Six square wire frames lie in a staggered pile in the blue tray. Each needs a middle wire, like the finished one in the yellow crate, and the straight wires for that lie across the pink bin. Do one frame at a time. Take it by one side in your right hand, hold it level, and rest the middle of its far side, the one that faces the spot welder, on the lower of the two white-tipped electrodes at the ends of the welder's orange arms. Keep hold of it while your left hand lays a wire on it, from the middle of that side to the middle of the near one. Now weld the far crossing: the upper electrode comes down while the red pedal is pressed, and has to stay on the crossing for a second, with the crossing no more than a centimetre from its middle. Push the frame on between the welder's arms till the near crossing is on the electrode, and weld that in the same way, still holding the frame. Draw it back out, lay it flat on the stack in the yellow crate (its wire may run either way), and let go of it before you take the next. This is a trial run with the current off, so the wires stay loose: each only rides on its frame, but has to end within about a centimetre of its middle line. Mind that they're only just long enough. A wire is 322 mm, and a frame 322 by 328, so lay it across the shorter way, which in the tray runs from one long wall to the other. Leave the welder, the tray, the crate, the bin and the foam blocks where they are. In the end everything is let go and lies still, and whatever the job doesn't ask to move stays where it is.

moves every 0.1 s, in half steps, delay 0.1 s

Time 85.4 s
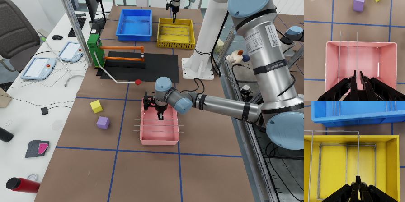C555 R568728675500600498507502600004 L518718368500600500499500600017

R557580647
R537584599
R524582562
R511560533
R506538518
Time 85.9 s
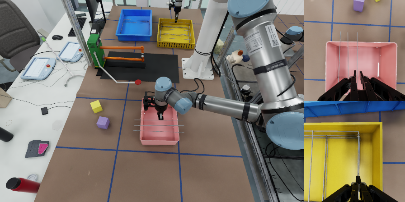C555 R574738692500600498507502600004 L518718368500600500499500600017

R501522510
R501510506
R498504504
hold
hold
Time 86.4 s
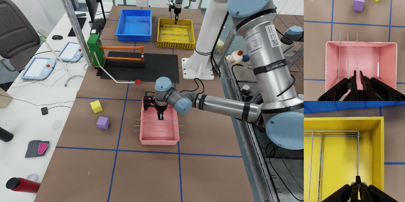C555 R575741693500600498507502600004 L518718368500600500499500600017

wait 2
R500514500
R500528500
R500542500
R502550498
R502540498
R502528498
R502516498500498500514
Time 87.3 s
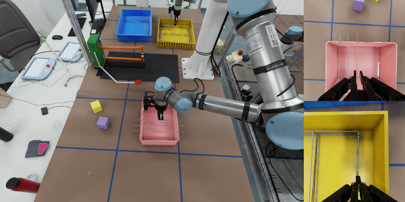C555 R575747693499600498507502600004 L518718368500600500499500600017

R502506498500498500510
R502502498500500500510
R500498500500500500510
R500482500
R500466500
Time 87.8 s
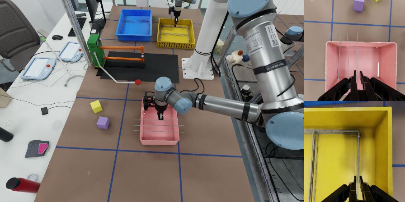C555 R575749693499600498507502600014 L518718368500600500499500600017

R492424503
R487388509
R446384521
R407390532
R361420545500498500500
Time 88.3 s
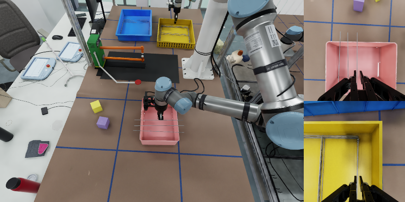C555 R572738694499600499507501600014 L518718368500600500499500600017

R326446552
R302466558498496500500
R289476561
R283484566
R279486568
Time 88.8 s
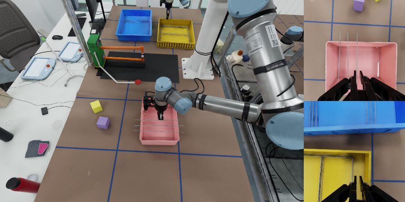C555 R547731702500600499505501600014 L518718368500600500499500600017

R279488568500498500500
R279488568
R279490568500496500500
R279490568
R279492568
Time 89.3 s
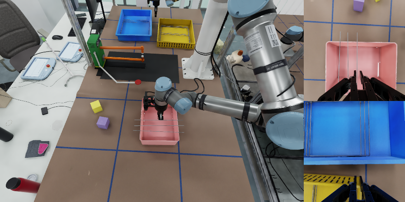C555 R513731711500600500504500600014 L518718368500600500499500600017

R279492568500496500500
R281498568
R283502568
R305532562
R324558556
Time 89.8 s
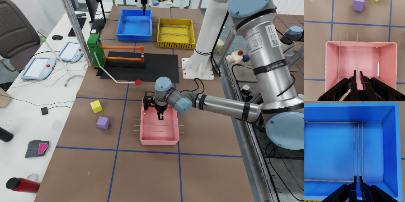C555 R480731721500600500502500600014 L518718368500600500499500600017

R369566542
R406568530
R445548519
R471532511
R486516505
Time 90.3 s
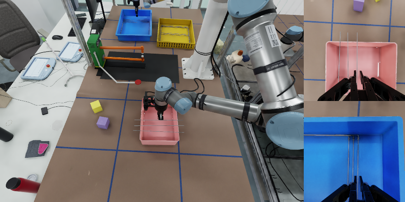C555 R461740727500600500502500600014 L518718368500600500499500600017

R494508503
hold
hold
hold
hold
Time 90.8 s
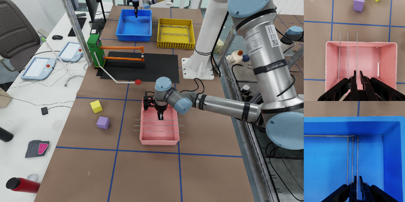C555 R459742728500600500502500600014 L518718368500600500499500600017

hold
R502508502 L500512500
R502518504 L498524500
R502538504500498500500 L498546498
R502554504 L498566498
R502556502 L498566500
R500552502 L498562500
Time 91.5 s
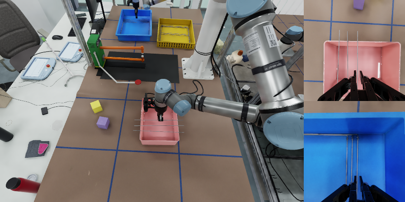C555 R460747728500600500501500600014 L518723368500600500499500600017

R500536500 L498544500
R500524500 L498528500
R500512500 L498516500
R500506500 L498508500
R500502500502500500486 L500502500500500500483
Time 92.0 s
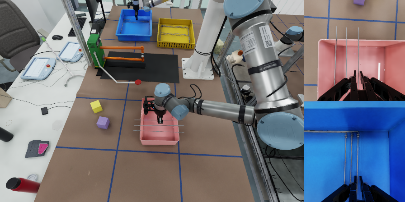C555 R460751729500600500501500600014 L518729368500600500499500600017

R500502498502500500486 L500498500500500500483
R500500498502500500486 L500496500500500500483
L500496500
R502488500 L500486500500500500489
R502476502 L500476502
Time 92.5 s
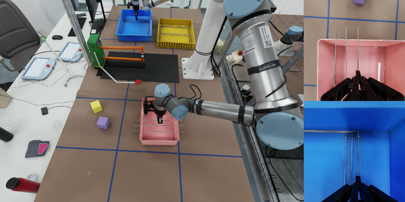C555 R460751728500600500501500600004 L518729368500600500498500600004

R502442502 L500454502
R500408504 L502434500
R500382504 L502432500
R502366504 L502436498
R502380504 L502456498
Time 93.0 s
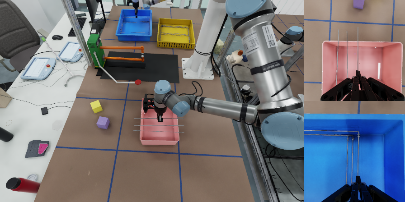C555 R460740728500600501501499600004 L518721368500600500499500600004

R502400504 L502472498
R502432504 L502484500
R502458504 L502492500
R502478502 L502496500
R500488502
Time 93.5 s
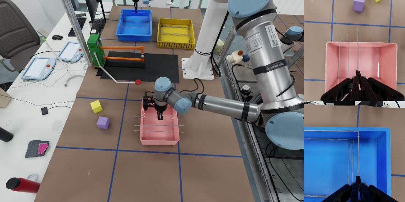C555 R460728728500600501501499600004 L518718368500600500499500600004

R500494502
hold
hold
hold
R500504500
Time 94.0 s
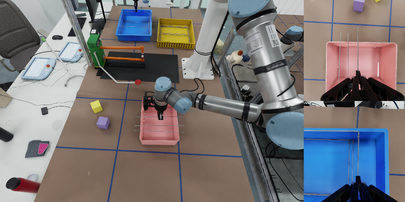C555 R460727728500600500501500600004 L518718368500600500499500600004

R500504500
hold
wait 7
R507496487
R516492476
R539482440500498500496
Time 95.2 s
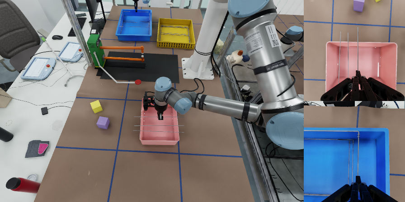C555 R460727727500600500501500600004 L518718368500600500499500600004

R562474410
R587468374498496498496
R605466348498494498496
R617472329498494500496
R622480320500494500496
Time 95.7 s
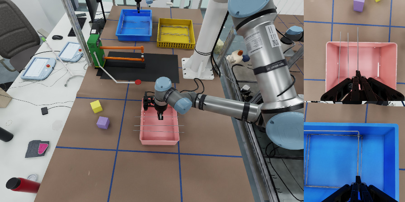C555 R471723711500600500499500600004 L518718368500600500499500600004

R626486314500494500496
R628492312500494500496
R628494310500494500496
R628496310500494500496
R628498310 L501500516
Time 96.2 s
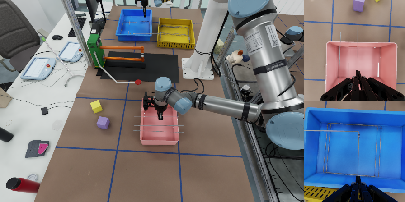C555 R488722685500600500496500600004 L518718368500600500498500600004

R625498308500494500496 L501498532
R623498308 L503498578500502500496
R623498306 L505496618
R621498306 L506496662500504502496
R621498306498498500496 L509496692
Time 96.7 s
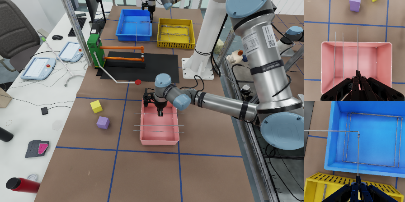C555 R508722652500600500493500600004 L518717378500600500499500600004

R617498305 L511494712
R613498303 L512494724500504500496
R607498300498504500496 L513494730
R600498294500506500496 L515492732500504500496
R592498289500510500496 L515492734
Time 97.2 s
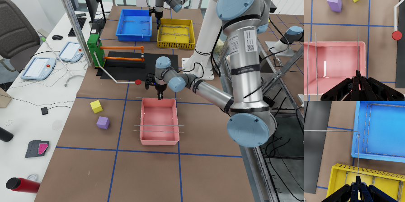C555 R523722626500600500493500600004 L519717407500600500501500600004

R581498286500514500496 L515492734500504502496
R567498281500516500496 L515492734
R554496278498516500496 L515492734500506502496
R536496278498516500496 L515492734
R520496279498514500496 L515494732
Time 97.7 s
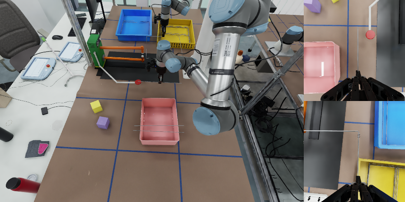C555 R535722590500600500500500600004 L521716446499600500503500600004

R493500312500512500496 L513494732500504500496
R470500342500510500496 L513496734
R454500394500506500496 L513504734
R446502435 L515512732500504500496
R457500466 L515526730
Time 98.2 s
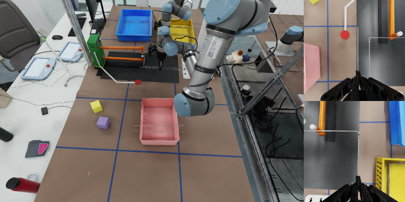C555 R533722565500600499505501600004 L522716481499600500505500600004

R469500485 L516538727
R481504494 L517536707
R490510499 L515532689
R494514501 L514526651
R494518501 L511520624
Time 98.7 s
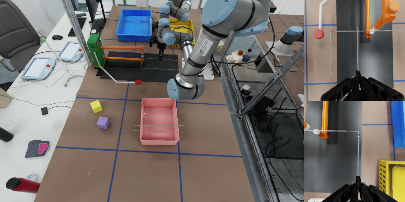C555 R529722563500600499506501600004 L524721512499600500506500600004

R496514500 L507522582
R496512502 L505524552
R498508502 L502520528
R498506502 L503514514
R500504502 L503510506
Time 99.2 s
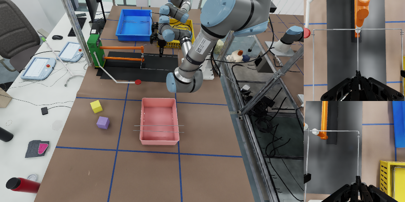C555 R529724563500600499505501600004 L525724522499600500506500600004

L502506504
L502504502
hold
hold
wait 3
L500498500500500500514
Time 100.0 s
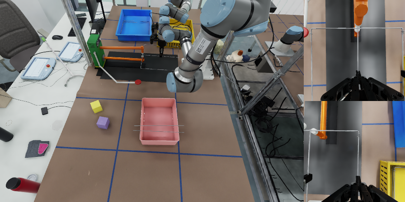C555 R529724563500600499506501600004 L525724523499600500506500600004

L500498500500500500511
L500498500500500500511
L500498500500500500511
L500484500500500500508
L500470500
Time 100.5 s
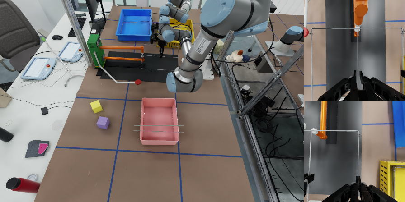C555 R529724563500600499506501600004 L525724523499600500506500600015

L486454483
L473442466
L443452427
L418468391
L397484359500500498493
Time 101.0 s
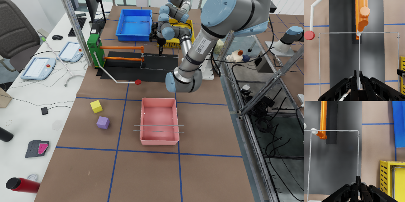C555 R529724563500600499506501600004 L521717518499600500506500600015

L383494340500500498493
L374498329500500498490
L372500323500500498491
L369500319500500498491
L369502319500500500495
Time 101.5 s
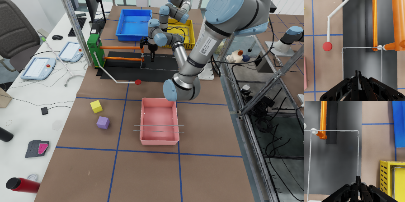C555 R529724563500600499506501600004 L503717493500600499506501600007

L372518321502500500493
L374534325500500500495
L390576345500498498495
L406612366
L433628404
